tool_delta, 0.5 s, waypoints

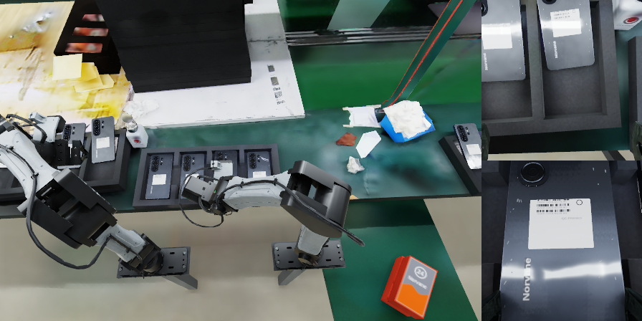R -66 829 362, 0 81 58, 100 -2 2, 78. L -507 679 404, 0 89 45, 100 -2 4, 98. Camera 880, -2 87 49, 100 2 0

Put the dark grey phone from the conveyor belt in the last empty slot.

R492498510501503500459 L500500500500500500501
